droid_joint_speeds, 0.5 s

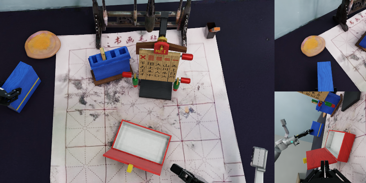R joints 30 61 -100 -113 115 -33 24, 295 -45 76, 63 77 -13, 19 -31 -93, 0. L joints -51 71 68 -87 -66 31 -15, 525 358 78, 58 -32 -75, -49 -87 0, 35. Camera 164 52 808, 41 -3 -91, -6 -100 0

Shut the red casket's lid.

[-0.26, -0.19, 0.11, -0.14, 0.19, -0.11, -0.13, 1.00, 0.00, 0.00, 0.00, 0.00, 0.00, 0.00, 0.00, 1.00]
